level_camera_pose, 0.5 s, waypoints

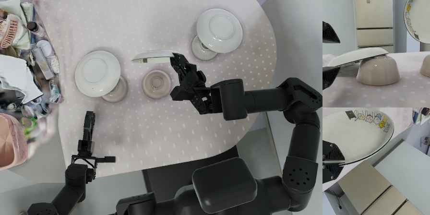R 50 1282 237, -48 44 76, 48 -59 65, 5. L -289 1457 24, 11 14 98, -2 99 -14, 43. Camera 1540, 0 100 4, 100 0 0
R512820309452544576548441565005 L428864256511514598498599486043

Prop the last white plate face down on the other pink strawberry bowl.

R509831306446509584524407526000 L428864256511514599498599486044
